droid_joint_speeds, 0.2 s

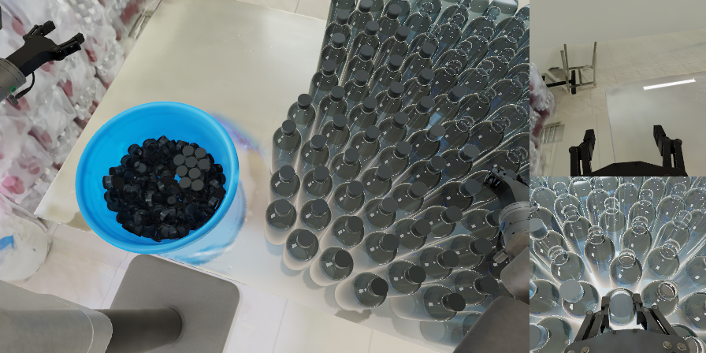R joints 128 90 -125 -67 82 41 12, 491 -699 246, 76 -20 -61, -25 -97 0, 27. L joints -12 11 -2 -117 -13 52 -4, 574 222 231, 97 -15 -21, -15 -99 0, 72. Camera 169 -362 799, 34 12 -93, 29 -96 -1

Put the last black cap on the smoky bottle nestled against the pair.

[-0.05, -0.09, -0.05, 0.10, 0.07, -0.07, 0.02, 0.80, 0.00, 0.00, 0.00, 0.00, 0.00, 0.00, 0.00, 0.00]
